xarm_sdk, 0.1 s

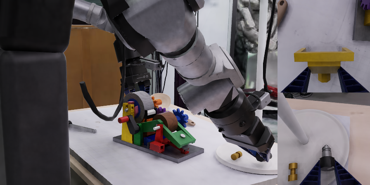R 434 -246 35, 73 18 -65, 23 -97 -1, 26. L 365 225 64, 12 -34 -93, -93 -37 1, 50. Camera -261 -909 385, 47 86 -21, 88 -48 0
right.set_servo_cartesian([433.8, -246.2, 35.5, -178.8, -49.1, 12.2])
right.set_gripper_position(210)
left.set_servo_cartesian([365.3, 224.8, 64.4, 179.4, -21.0, -68.4])
left.set_gripper_position(409)

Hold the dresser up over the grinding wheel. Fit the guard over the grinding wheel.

right.set_servo_cartesian([433.7, -245.1, 51.0, -177.2, -48.7, 10.4])
right.set_gripper_position(0)
left.set_servo_cartesian([365.8, 226.4, 78.0, 179.2, -21.1, -67.4])
left.set_gripper_position(70)
